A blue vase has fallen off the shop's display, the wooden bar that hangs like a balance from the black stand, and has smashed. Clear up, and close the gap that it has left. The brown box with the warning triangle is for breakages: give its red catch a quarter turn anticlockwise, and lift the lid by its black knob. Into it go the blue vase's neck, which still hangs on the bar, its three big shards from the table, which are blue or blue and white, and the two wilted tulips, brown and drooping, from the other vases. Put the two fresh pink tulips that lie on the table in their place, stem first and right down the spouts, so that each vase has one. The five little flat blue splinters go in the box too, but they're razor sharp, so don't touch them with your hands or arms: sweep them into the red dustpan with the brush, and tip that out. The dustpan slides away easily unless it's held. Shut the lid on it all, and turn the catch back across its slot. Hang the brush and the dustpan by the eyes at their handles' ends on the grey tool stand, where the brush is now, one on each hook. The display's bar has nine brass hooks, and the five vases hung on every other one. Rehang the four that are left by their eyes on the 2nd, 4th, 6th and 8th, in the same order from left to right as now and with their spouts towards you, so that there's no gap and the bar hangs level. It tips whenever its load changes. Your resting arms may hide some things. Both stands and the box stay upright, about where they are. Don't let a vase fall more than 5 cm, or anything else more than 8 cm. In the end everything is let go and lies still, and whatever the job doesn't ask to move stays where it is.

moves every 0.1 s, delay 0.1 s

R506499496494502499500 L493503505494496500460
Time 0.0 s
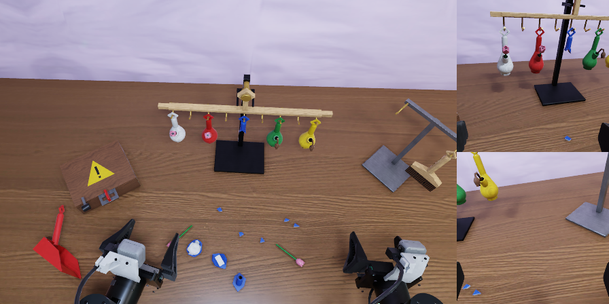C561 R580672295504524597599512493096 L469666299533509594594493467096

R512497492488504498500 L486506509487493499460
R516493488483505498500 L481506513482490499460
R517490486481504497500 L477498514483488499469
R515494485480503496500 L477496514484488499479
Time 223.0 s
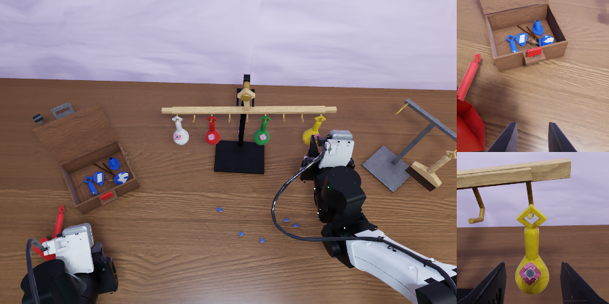C561 R558663350506516598600499494038 L439668290484562576598501520025

R501486507504500500500
R501488506504500500500
R501488506504501500500
R501488506504501500500
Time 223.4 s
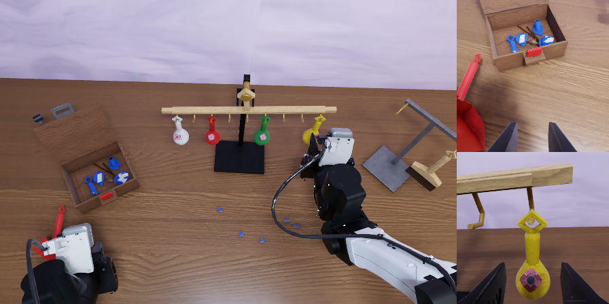C561 R558662351506516599600499494038 L439668290484562576598501520025

R501489505503501500500
R501493503
R501496501
hold
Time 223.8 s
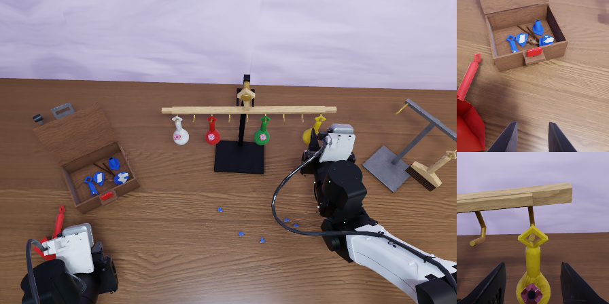C561 R558660352506514599600500494038 L439668290484562576598501520025

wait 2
R501499507
R501500514
R501501519
R500503518
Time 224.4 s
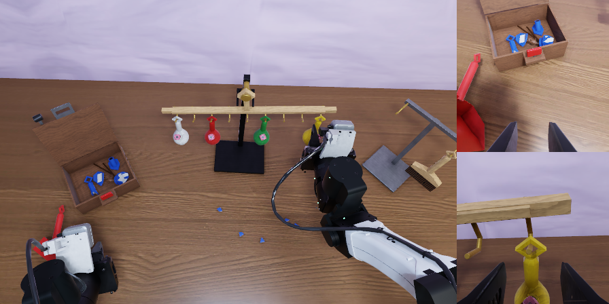C561 R559659356508512599600500492038 L439668290484562576598501520025

R499503514
R499502512
R498502511
R499503510
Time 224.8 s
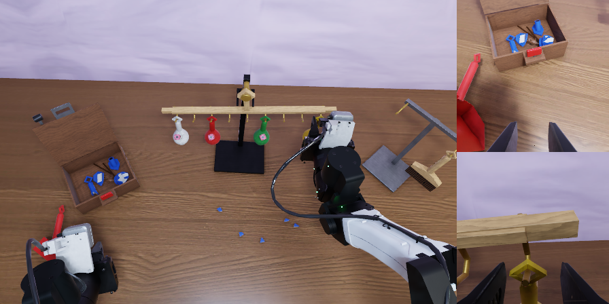C561 R559659360508511599600500492038 L439668290484562576598501520025

R498505507
R499507503
R499508500
R499508500
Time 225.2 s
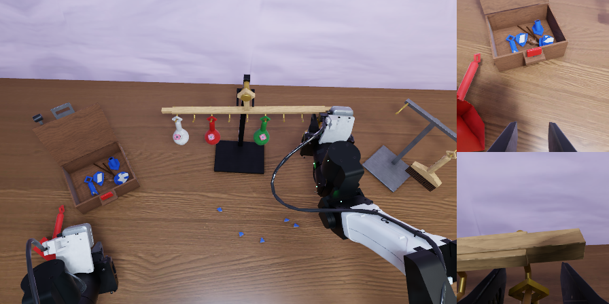C561 R559658362508511599600500492038 L439668290484562576598501520025

R499507500
R499507500
R499507500498499499480
R499505500498499499480
R499504499499500499489
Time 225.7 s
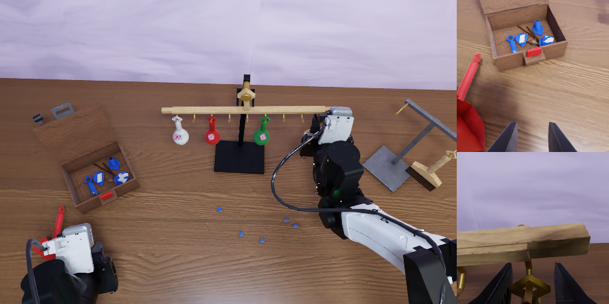C561 R558659362505512599600500495024 L439668290484562576598501520025

R501502499499501500494
R502502499500501500494
R502502499500501500494
R502501499500501500504
R502501499
R503498499
R504494499
R505490499
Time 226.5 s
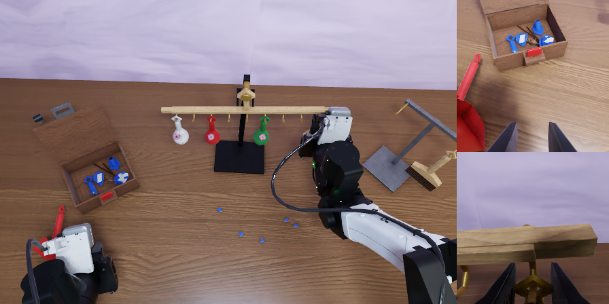C561 R558660362505513599600500495024 L439668290484562576598501520025

R506486499
R507480499
R508475499
R510472499
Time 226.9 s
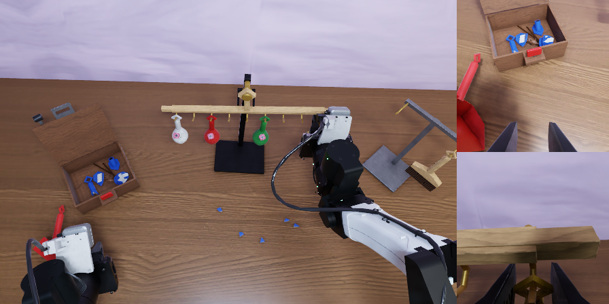C561 R559659362505515599600499495024 L439668290484562576598501520025

R510473498
R507476496
R502478495
R501481496
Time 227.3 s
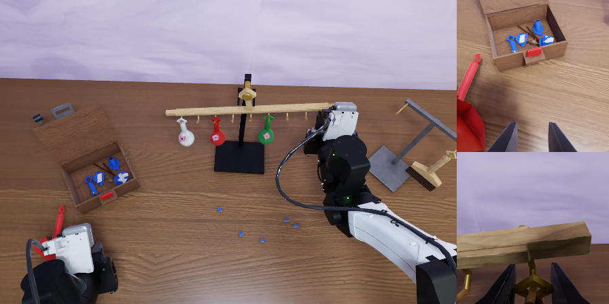C561 R560656362506515599600499494024 L439668290484562576598501520025

R501483497
R501483497503500500500
R501482497503500501500
R501482497503500501500
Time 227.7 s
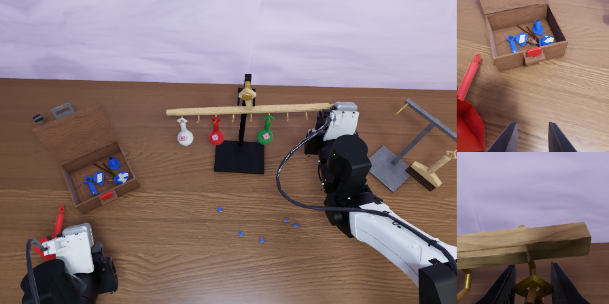C561 R560656362506516599600499494024 L439668290484562576598501520025

R501482498504500501500
R501484499504500501500
R501489500
R501494500
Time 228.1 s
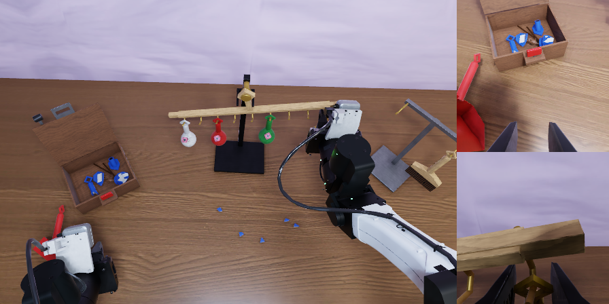C561 R560653361506514599600499494024 L439668290484562576598501520025

R500495500
R500496500
R500496500
R500497501
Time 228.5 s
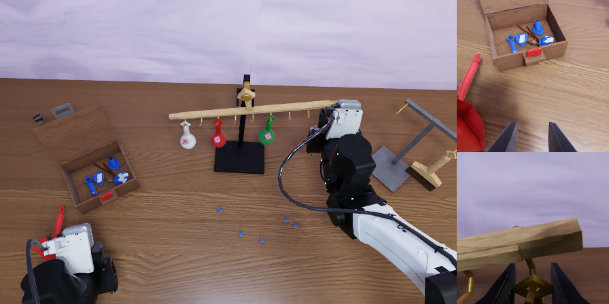C561 R561652361506513599600499494024 L439668290484562576598501520025

R500497501
R500498501
hold
hold
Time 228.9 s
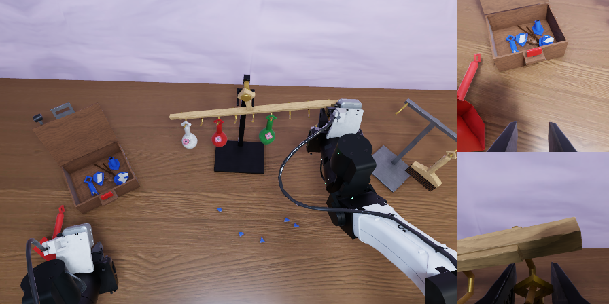C561 R561651361506513599600500494024 L439668290484562576598501520025

hold
R499499498
R498499495
R497497492500498500500
R497496489
R496500490
R496506489499498499500
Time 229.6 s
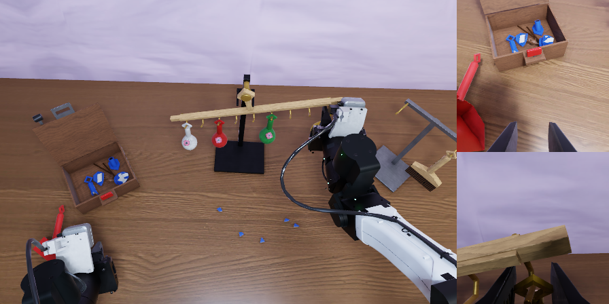C561 R561647360505510599600501495024 L439668290484562576598501520025

R495508489
R495508489
R495505489
R496503489499499500500
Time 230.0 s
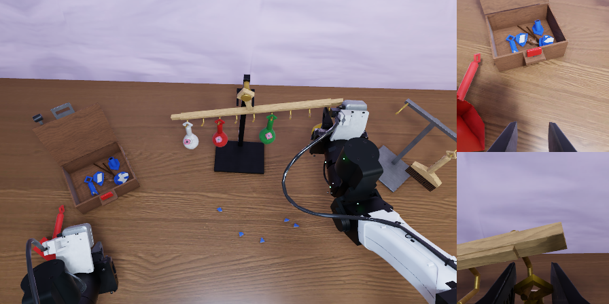C561 R561648358505510599600500495024 L439668290484562576598501520025

R496502489
R497503491
R497505493
R497509494
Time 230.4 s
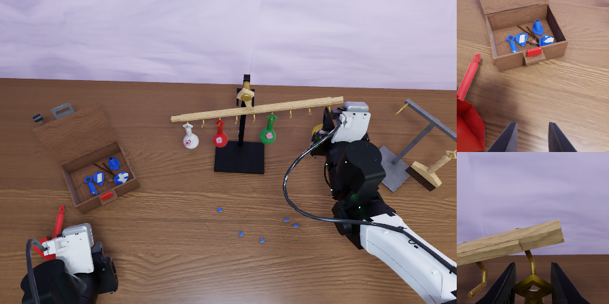C561 R561645356504508600600501496024 L439668290484562576598501520025

R497512495
R497513496
R497512496
R496510496
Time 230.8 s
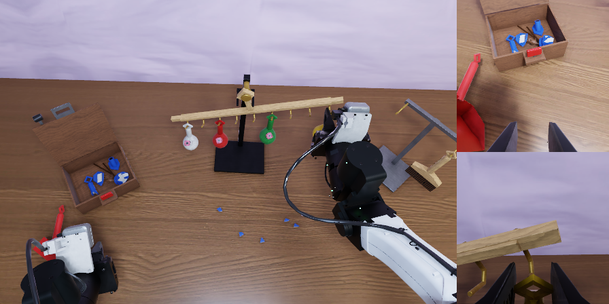C561 R561647356504509599600500496024 L439668290484562576598501520025

R496506498
R497503499
hold
hold
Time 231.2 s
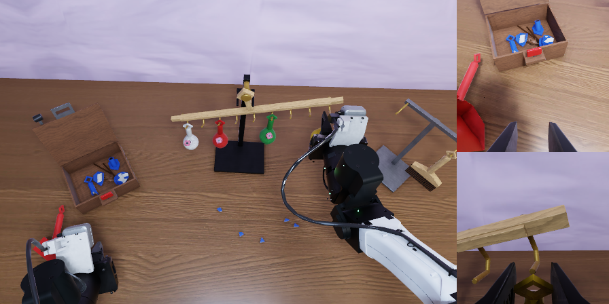C561 R560648355504510599600500496024 L439668290484562576598501520025

hold
R498495494499502500500
R496489489498504500500
R490485485498505500500
R488484484498506500500
R482493490498505500500
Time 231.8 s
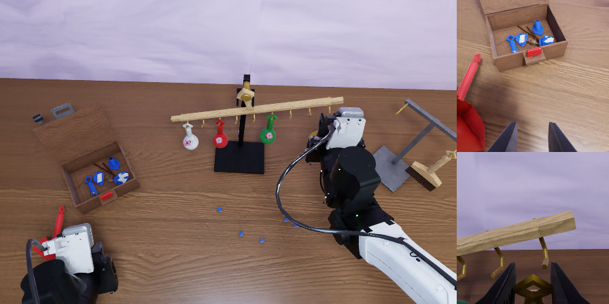C561 R556644351506511599600499494024 L439668290484562576598501520025

R480499495498505500500
R483500500499504501500
R488502506500504501500
R492507512499503501500
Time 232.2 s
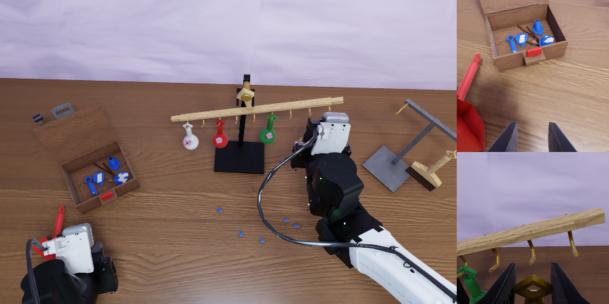C561 R549644348508512599600498492024 L439668290484562576598501520025

R495507512
R499503513
R501499513
R502498514502502502500
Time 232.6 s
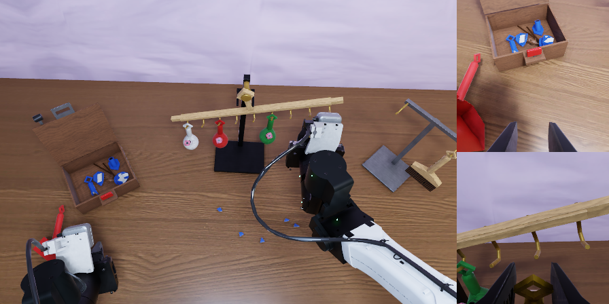C561 R548647350509514599600497491024 L439668290484562576598501520025

R501498513
R502499513
R504498514502501502500
R504499516502501502500
